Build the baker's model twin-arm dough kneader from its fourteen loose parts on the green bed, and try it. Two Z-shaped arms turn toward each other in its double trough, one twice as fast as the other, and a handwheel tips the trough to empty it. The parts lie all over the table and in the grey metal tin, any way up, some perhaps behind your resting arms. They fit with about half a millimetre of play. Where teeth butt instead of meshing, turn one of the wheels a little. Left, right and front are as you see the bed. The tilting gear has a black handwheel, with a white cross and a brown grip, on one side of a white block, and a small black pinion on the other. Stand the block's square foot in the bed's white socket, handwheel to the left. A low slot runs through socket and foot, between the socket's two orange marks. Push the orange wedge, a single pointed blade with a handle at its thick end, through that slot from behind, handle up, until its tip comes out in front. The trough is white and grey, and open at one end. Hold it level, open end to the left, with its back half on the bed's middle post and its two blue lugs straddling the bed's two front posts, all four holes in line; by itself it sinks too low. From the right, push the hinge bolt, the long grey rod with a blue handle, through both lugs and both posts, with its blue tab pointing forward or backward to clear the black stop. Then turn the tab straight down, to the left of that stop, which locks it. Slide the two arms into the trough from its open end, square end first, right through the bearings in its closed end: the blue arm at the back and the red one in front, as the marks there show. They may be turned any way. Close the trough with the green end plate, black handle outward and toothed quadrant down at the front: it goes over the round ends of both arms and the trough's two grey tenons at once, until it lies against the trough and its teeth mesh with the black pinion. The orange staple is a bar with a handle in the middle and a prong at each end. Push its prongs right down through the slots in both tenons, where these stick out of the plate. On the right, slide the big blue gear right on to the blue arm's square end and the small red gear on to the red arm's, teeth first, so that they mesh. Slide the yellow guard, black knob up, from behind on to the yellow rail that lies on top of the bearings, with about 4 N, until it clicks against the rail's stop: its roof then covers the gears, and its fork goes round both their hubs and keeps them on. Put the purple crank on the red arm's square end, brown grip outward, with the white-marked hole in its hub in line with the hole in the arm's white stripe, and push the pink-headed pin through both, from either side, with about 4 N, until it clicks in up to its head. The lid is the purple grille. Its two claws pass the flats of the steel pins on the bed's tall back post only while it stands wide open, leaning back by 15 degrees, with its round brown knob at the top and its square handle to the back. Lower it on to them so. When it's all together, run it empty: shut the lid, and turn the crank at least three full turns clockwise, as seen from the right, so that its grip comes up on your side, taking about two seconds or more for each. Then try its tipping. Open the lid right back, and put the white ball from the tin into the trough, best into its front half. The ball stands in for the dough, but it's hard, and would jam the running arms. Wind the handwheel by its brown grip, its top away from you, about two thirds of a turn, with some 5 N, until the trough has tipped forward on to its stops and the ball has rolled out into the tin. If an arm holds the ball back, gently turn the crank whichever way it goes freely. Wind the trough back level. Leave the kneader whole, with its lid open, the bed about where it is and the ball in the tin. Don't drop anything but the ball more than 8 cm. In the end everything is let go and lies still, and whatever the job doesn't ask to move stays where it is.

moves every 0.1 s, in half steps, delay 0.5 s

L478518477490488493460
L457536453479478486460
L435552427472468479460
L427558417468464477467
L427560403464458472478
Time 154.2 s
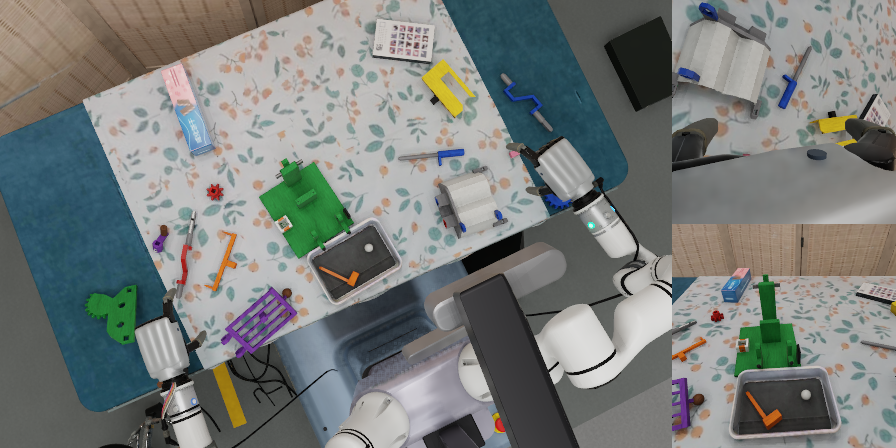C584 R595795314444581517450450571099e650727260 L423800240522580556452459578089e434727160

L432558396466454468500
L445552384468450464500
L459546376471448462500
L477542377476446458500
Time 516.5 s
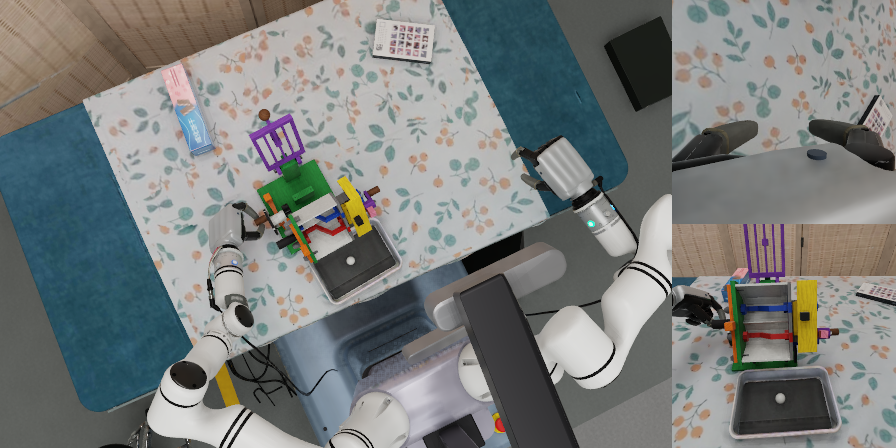C584 R595795314444581516449451571040e639729274 L457829290565574516450526583014e440728213

L504502492
hold
hold
hold
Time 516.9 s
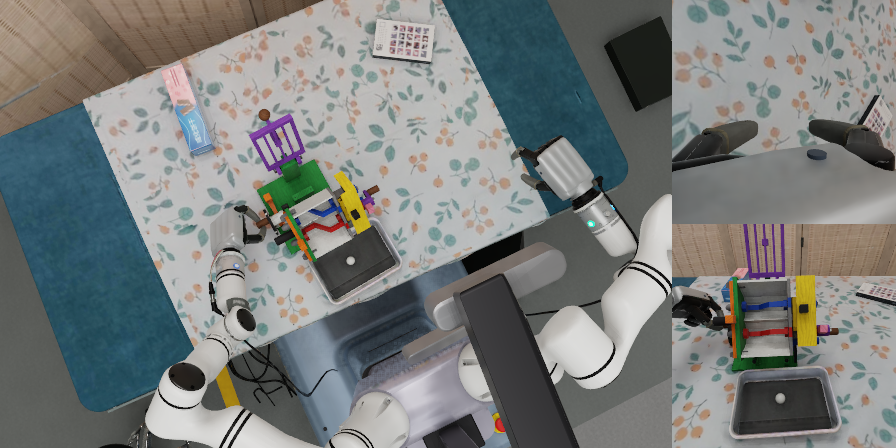C584 R595795314444581516449451571040e639729274 L458828288565574516450526583014e439728213

hold
L502502496
L506502491
L507504490
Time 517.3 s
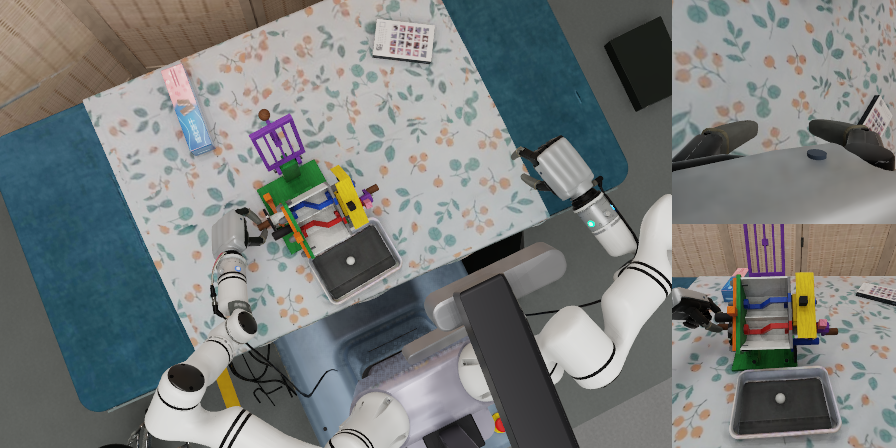C584 R595795314444581516449451571041e639729274 L459829287565574516450526583014e439728212

L506506491
L502506493
L504506492
L504508492
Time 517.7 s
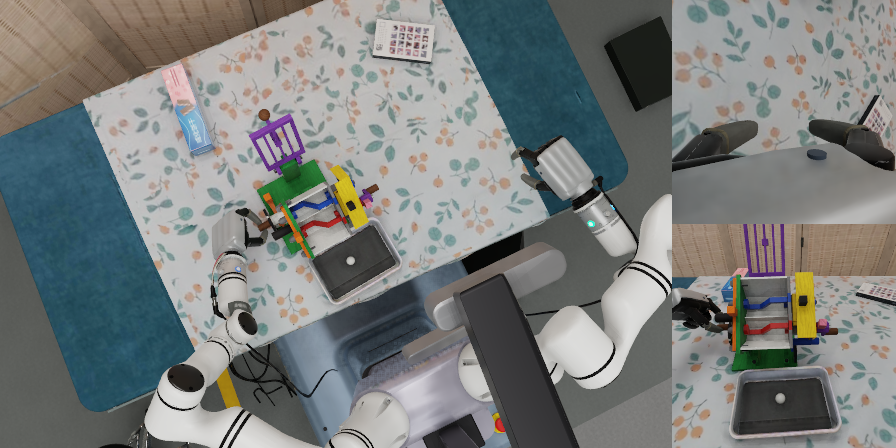C584 R595795314444581516449451571041e639729274 L460829286565574516450526583014e439728212

L505508494
L505510494
L504510495
L504510495
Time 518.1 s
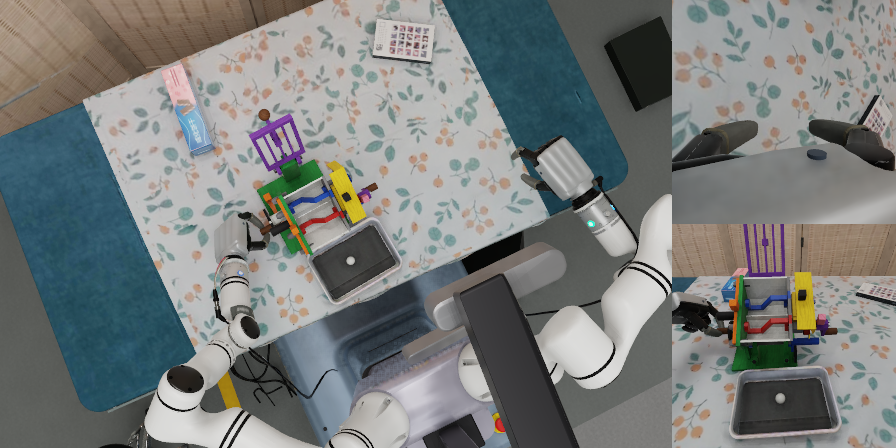C584 R595795314444581516449451571041e639729274 L460830284565574516450527582014e439729212

L502510496
L500512497
L502512499
L500512500
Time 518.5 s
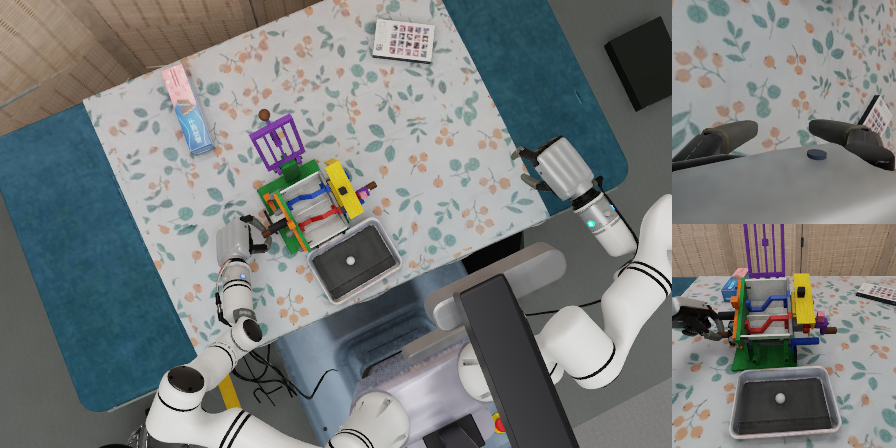C584 R595795314444581516449451571041e639729274 L461832283565574516450526582014e439731211

L500512500
L500512500
L500512503
L500514503
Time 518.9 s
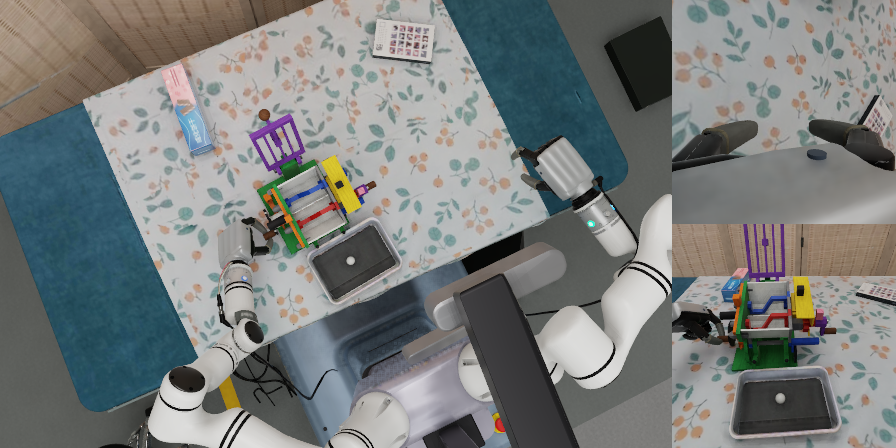C584 R595795314444581516449451571041e639729274 L462834282565574516450526583014e439733211

L500512503
L500508503
hold
hold
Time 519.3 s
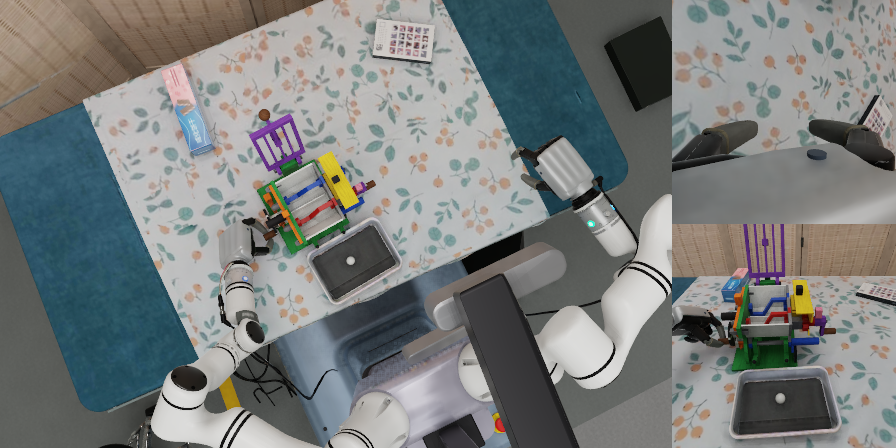C584 R595795314444581516449451571041e639729274 L461836282565574516450526583014e439735211

hold
hold
L505500494
L508500487
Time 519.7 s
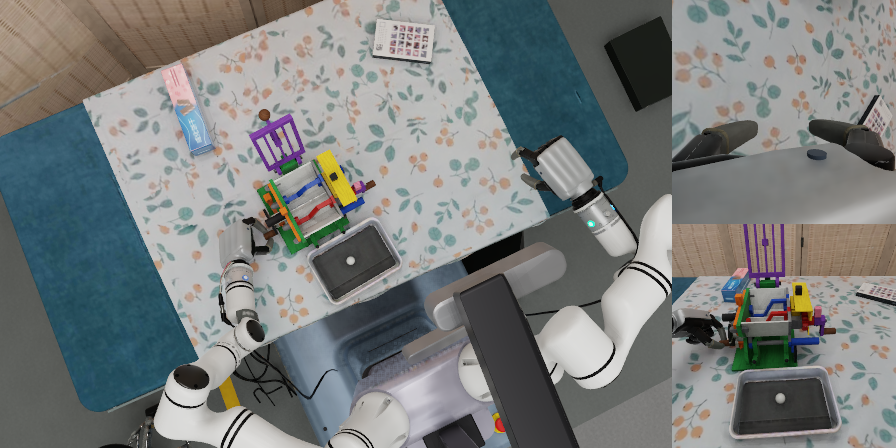C584 R595795314444581516449451571041e639729274 L461838283565574516450526583014e440736211

L507500490
L509504486498498501491
L511504482
L512506483
L512506483
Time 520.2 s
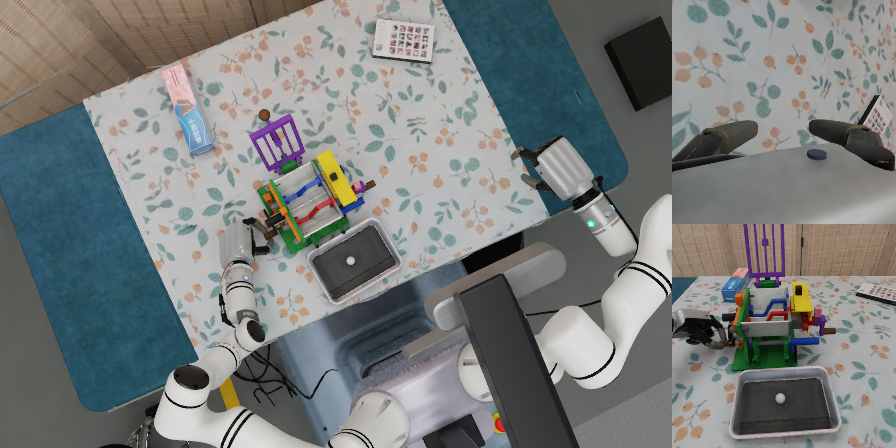C584 R595795314444581516449451571041e639729274 L461837282565574517449525582014e440736211

L514506479497500500491
L514506479
L512506486
L508506491
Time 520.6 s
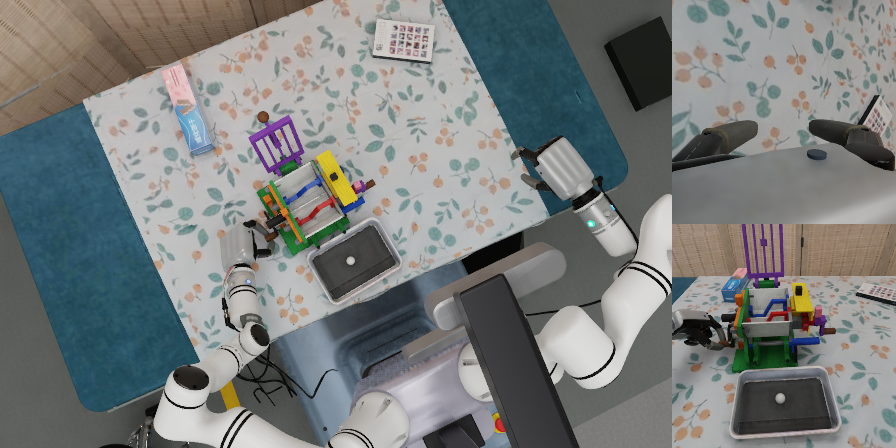C584 R595795314444581516449451571041e639729274 L462837281564574519448525582014e440736210

L508506491
L508506491
L508506491
L507506492
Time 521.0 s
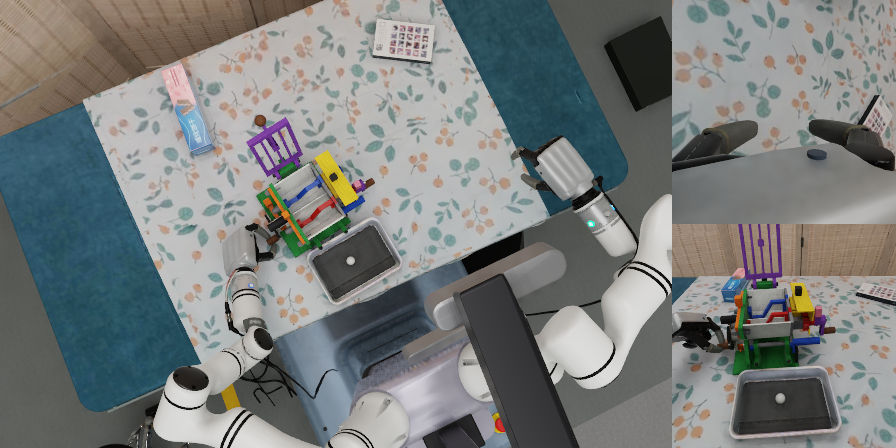C584 R595795314444581516449451571041e639729274 L463837279564574519447525581014e439737210

L507506492
L507506492
L503506498
L500506503
L500506503
L501502502499500498527
L500500500500500500527
L500500500500500500517
L497498502501500502505
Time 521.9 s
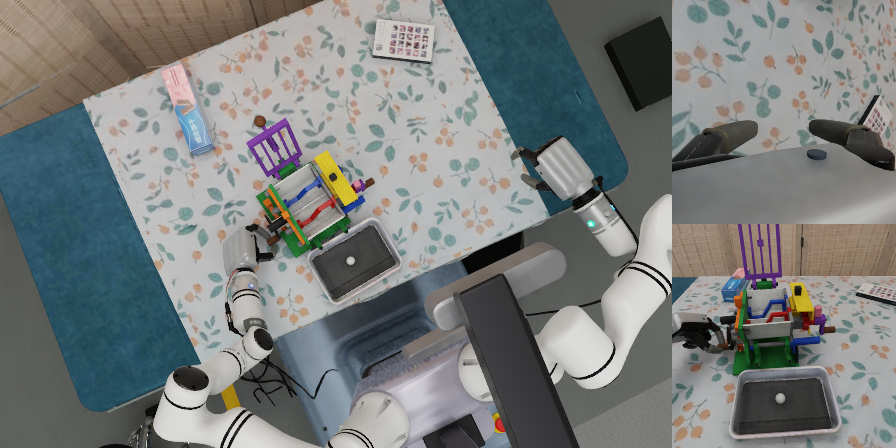C584 R595795314444581516449451571041e639729274 L463838280564574518447525581014e439737210

L497498502
hold
hold
hold
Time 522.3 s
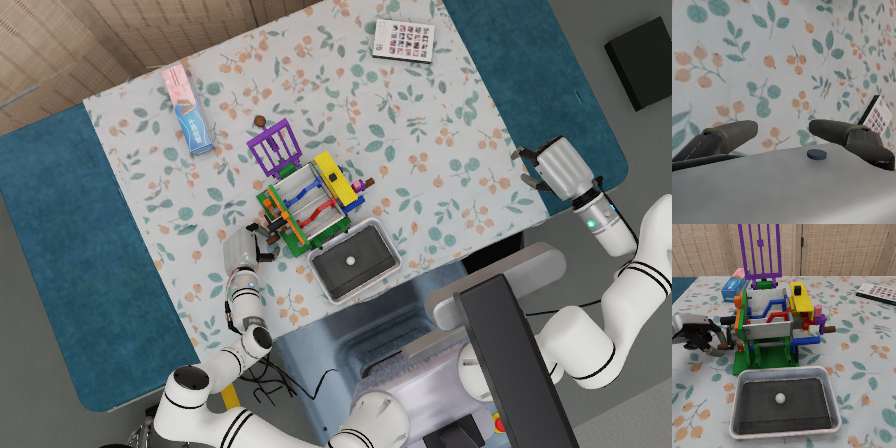C584 R595795314444581516449451571041e639729274 L464838279565574518448526581030e440737210

hold
hold
hold
L490490497
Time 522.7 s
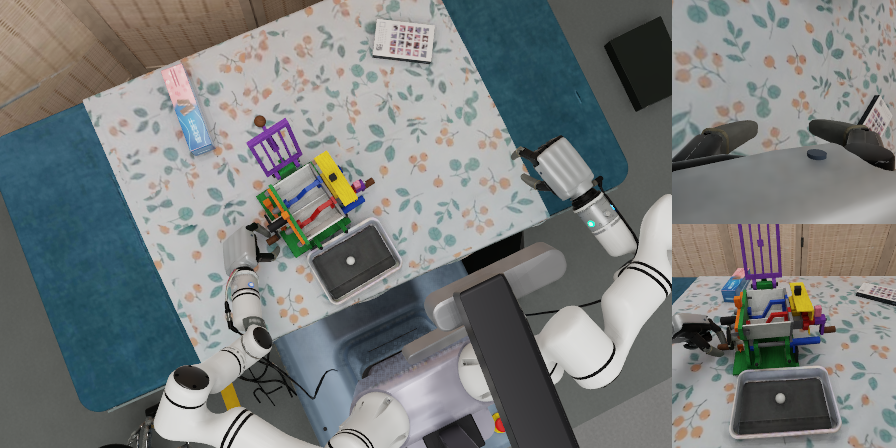C584 R595795314444581516449451571041e639729274 L463838280564575518448526581030e439736210

L481478494
L472472493
L474472495
L459454476506500505500
L442434456512500513500
L422422433521498524500
L419416419527500530500
L417418407530500533500
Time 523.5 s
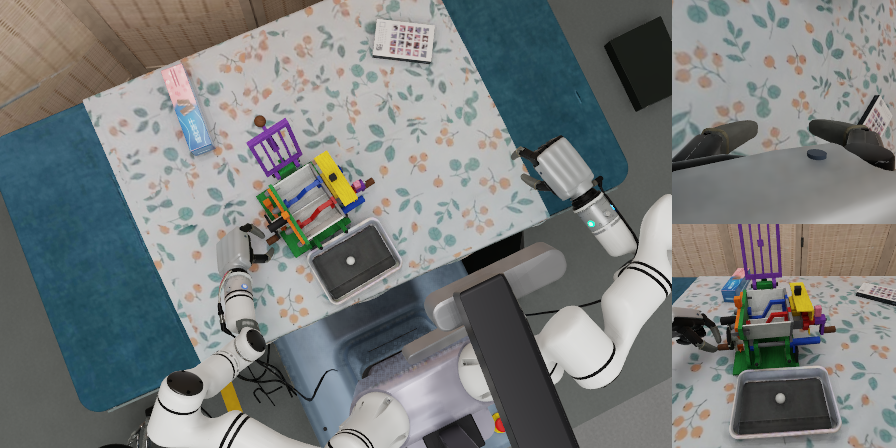C584 R595795314444581516449451571041e639729274 L459833278564575518448525581030e437731206

L418420404532500536500
L422420403533500538500
L424422402533500538500
L436448425531500534500
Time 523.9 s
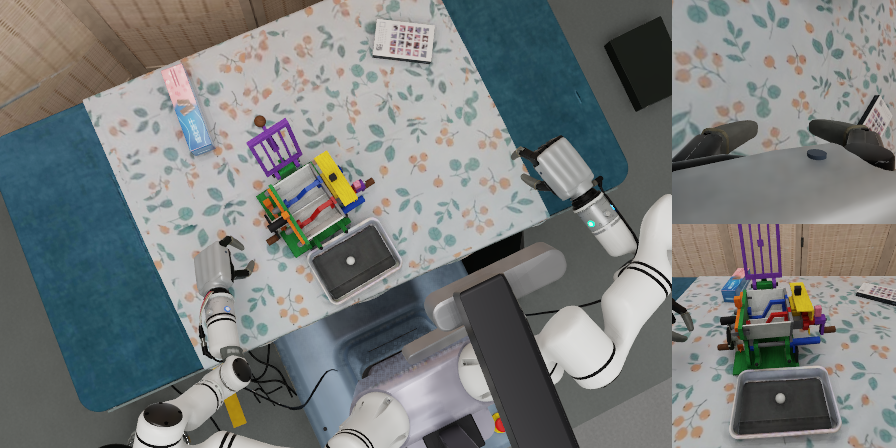C584 R595795314444581516449451571041e639729274 L446819266553580528446507584030e432725193

L449476446526500531500
L479494476515502514500
L494498492505500504500
hold
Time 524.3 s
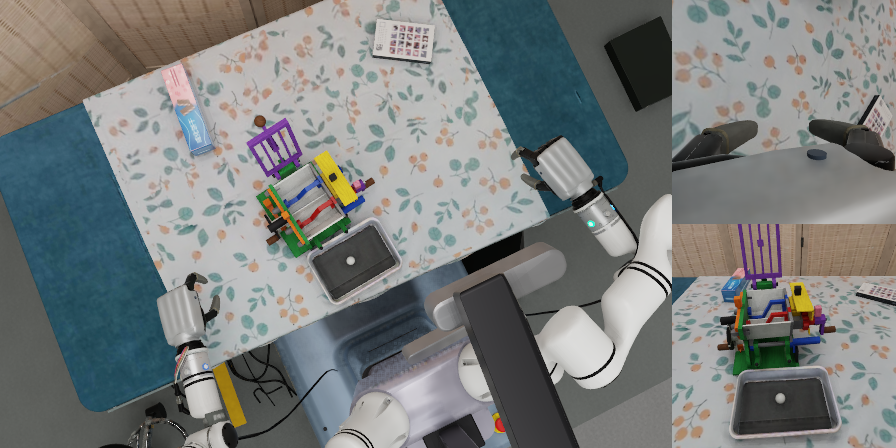C584 R595795314444581516449451571041e639729274 L430802248532582547449473582030e431724174

hold
hold
hold
hold
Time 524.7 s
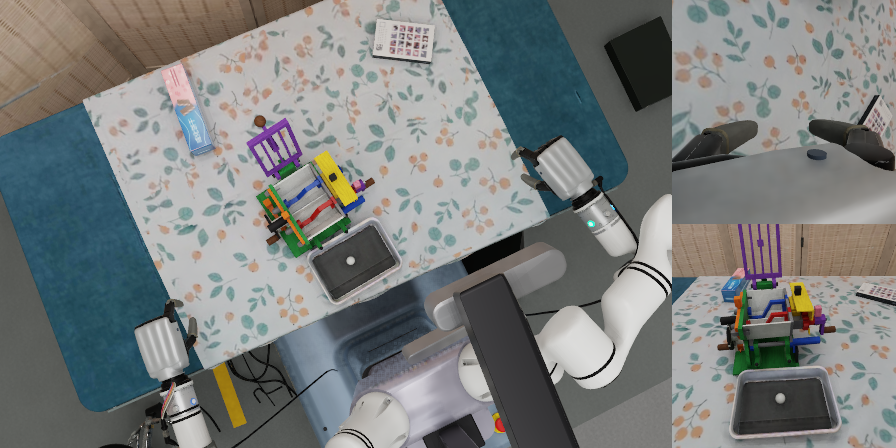C584 R595795314444581516449451571041e639729274 L424800241522580556454458578030e432728166

hold
hold
hold
hold
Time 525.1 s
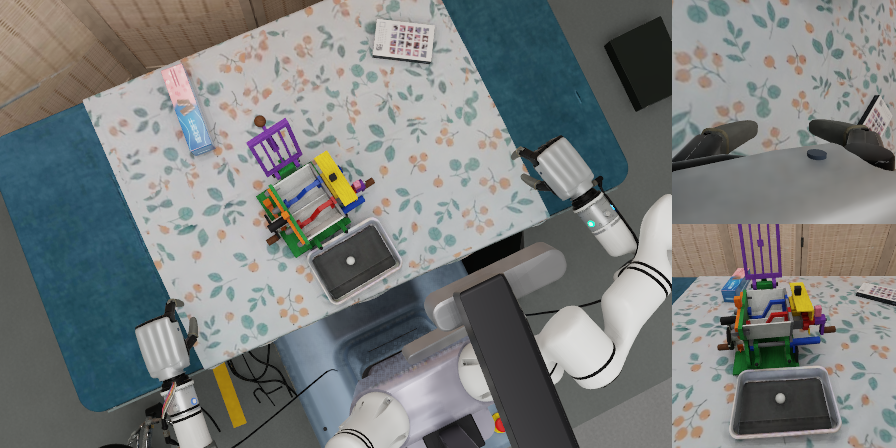C584 R595795314444581516449451571041e639729274 L424799241522580556454458578030e432728166

hold
hold
hold
hold
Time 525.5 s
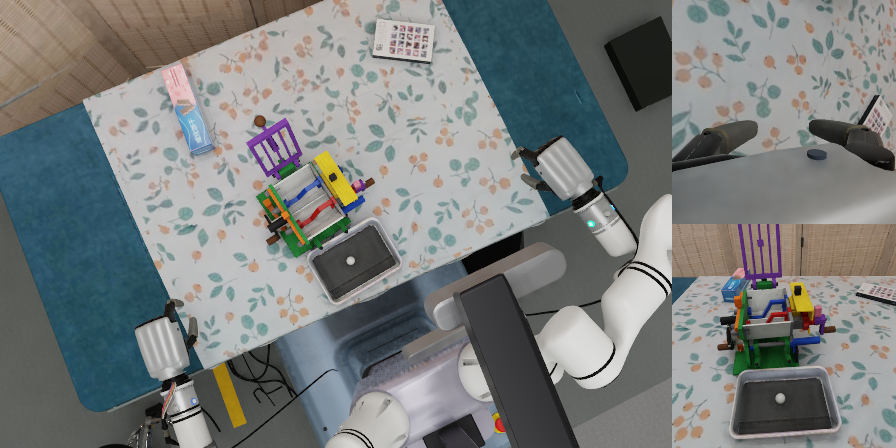C584 R595795314444581516449451571041e639729274 L424799241522580556453458578031e432728166

hold
hold
hold
hold
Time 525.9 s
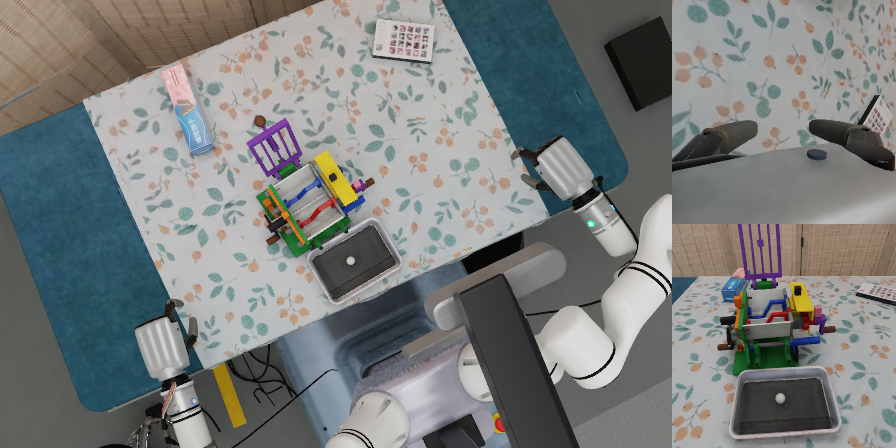C584 R595795314444581516449451571041e639729274 L424799241522580556453458578031e432728166

done
